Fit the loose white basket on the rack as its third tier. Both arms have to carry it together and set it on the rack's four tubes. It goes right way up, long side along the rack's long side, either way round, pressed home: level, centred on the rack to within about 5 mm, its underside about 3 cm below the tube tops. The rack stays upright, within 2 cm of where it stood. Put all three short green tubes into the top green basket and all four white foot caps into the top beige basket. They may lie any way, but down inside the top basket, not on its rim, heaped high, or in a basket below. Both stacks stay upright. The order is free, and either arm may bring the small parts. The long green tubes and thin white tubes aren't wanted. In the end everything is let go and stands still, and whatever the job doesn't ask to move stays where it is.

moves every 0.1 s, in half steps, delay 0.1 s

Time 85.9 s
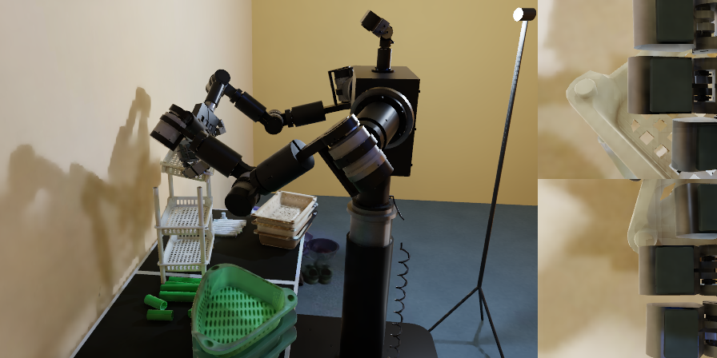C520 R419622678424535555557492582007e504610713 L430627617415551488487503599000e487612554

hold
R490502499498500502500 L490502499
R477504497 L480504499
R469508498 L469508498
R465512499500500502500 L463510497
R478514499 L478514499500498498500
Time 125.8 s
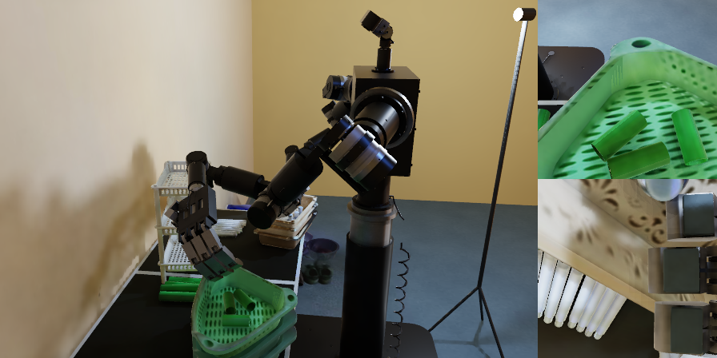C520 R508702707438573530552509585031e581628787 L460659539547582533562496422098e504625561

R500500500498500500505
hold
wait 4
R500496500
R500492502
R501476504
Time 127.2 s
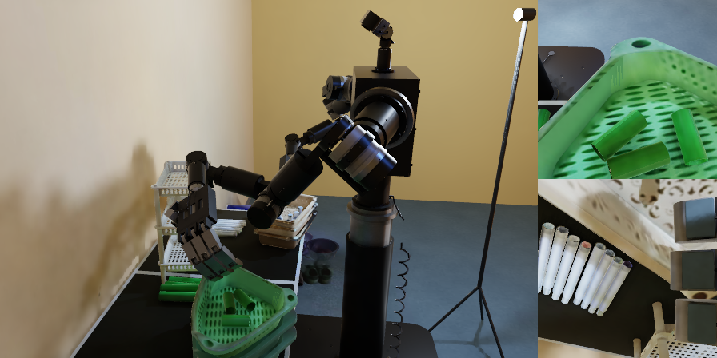C520 R509684710438573529551510585036e581617793 L460659539547582533562496422098e504625561

R504432544
R507450547
R506474527
R503494508
hold
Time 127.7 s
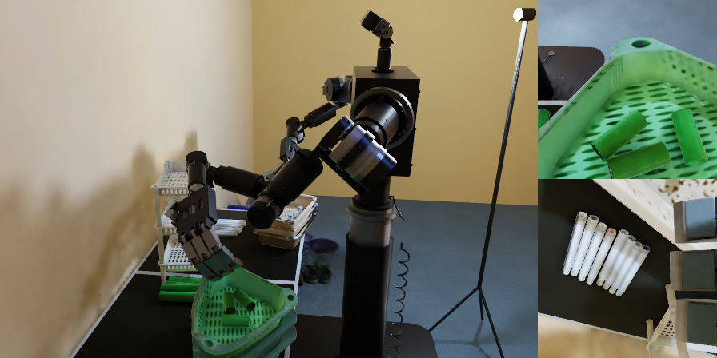C520 R510673718438573529552510585036e582603800 L460659539547582533562496421098e504625561

hold
hold
hold
hold
hold
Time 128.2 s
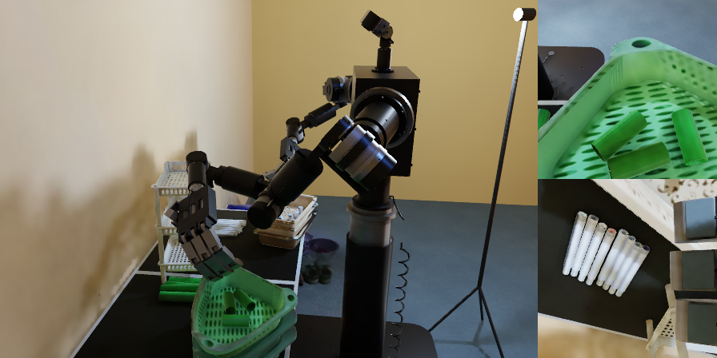C520 R510673718438573529552510585036e582603800 L460659539547582533562496421098e504625561

hold
hold
hold
hold
hold
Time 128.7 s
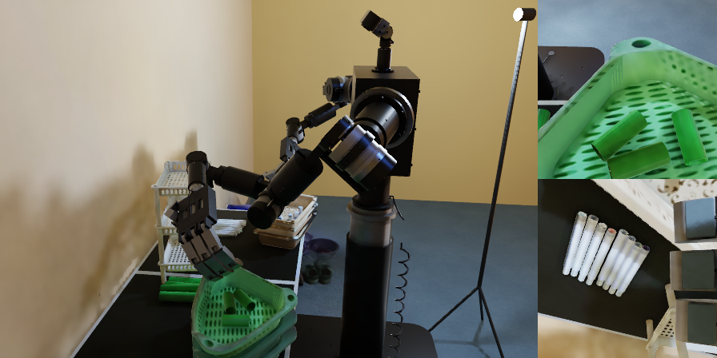C520 R510673718438573529552510585036e582603800 L460659539547582533562496421098e504625561

hold
hold
hold
hold
hold
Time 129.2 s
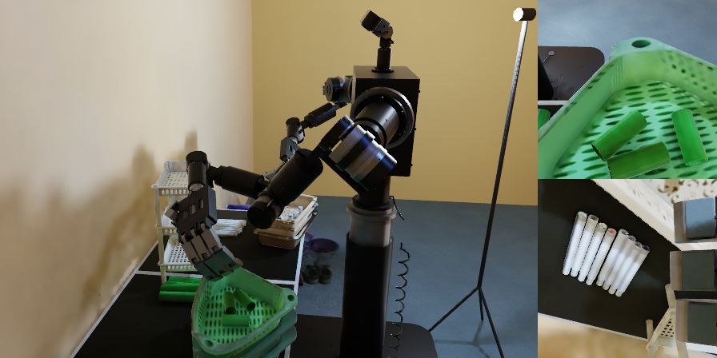C520 R510673718438573529552510585036e582603800 L460659539547582533562496422098e504625561

done
